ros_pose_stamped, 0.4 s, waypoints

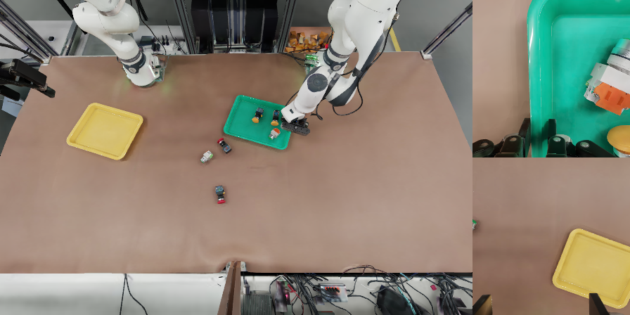R 517 -485 536, -9 3 -100, 7 -100 -3, 84. L 349 287 37, -1 -2 -100, -33 -94 2, 15. Camera 828 26 939, -34 -2 -94, 0 100 -2
right_pose: {position: {x: 0.5168, y: -0.4855, z: 0.5357}, orientation: {x: -0.998, y: -0.036, z: 0.044, w: 0.014}}
right_gripper: {position: 0.0844}
left_pose: {position: {x: 0.3493, y: 0.2866, z: 0.0369}, orientation: {x: 0.986, y: -0.166, z: -0.006, w: 0.010}}
left_gripper: {position: 0.0154}

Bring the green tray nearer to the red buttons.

left_pose: {position: {x: 0.3247, y: 0.2691, z: 0.0396}, orientation: {x: 0.983, y: -0.181, z: 0.001, w: 0.002}}
left_gripper: {position: 0.0004}
